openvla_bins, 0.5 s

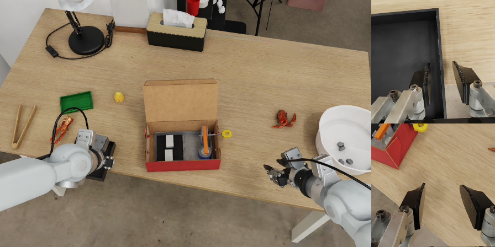R 251 118 958, -28 -13 95, 91 -36 21, 43. L -258 126 1105, 7 12 99, 98 17 -9, 26. Camera 1049, 0 -48 -88

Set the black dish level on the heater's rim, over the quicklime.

128 128 128 128 128 128 113 131 121 117 128 128 127 0
